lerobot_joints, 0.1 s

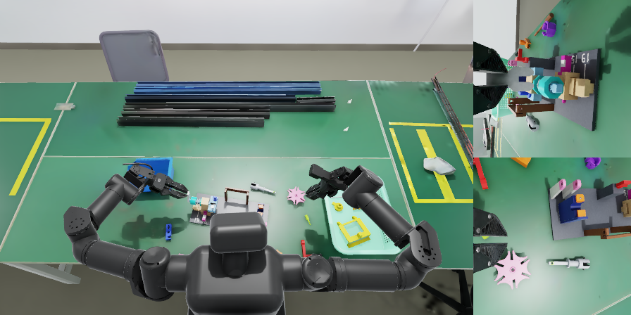R joints 81 -88 -80 -123 -36 39 60, 388 -321 233, 12 41 -91, 96 -27 1, 10. L joints 117 108 100 -88 -132 9 72, 400 242 196, -11 -82 -56, 99 -10 -5, 17. Camera -161 -12 1384, 54 1 -84, 1 -100 -1
{"right_j1.pos": 81.1, "right_j2.pos": -88.0, "right_j3.pos": -80.0, "right_j4.pos": -123.3, "right_j5.pos": -35.8, "right_j6.pos": 38.8, "right_j7.pos": 59.6, "right_grip.pos": 9, "left_j1.pos": 116.9, "left_j2.pos": 108.2, "left_j3.pos": 99.8, "left_j4.pos": -88.2, "left_j5.pos": -132.4, "left_j6.pos": 9.4, "left_j7.pos": 71.7, "left_grip.pos": 16}

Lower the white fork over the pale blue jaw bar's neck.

{"right_j1.pos": 81.1, "right_j2.pos": -88.0, "right_j3.pos": -80.0, "right_j4.pos": -123.3, "right_j5.pos": -35.8, "right_j6.pos": 38.8, "right_j7.pos": 59.6, "right_grip.pos": 10, "left_j1.pos": 117.0, "left_j2.pos": 112.1, "left_j3.pos": 97.5, "left_j4.pos": -79.7, "left_j5.pos": -130.9, "left_j6.pos": 18.3, "left_j7.pos": 74.4, "left_grip.pos": 0}
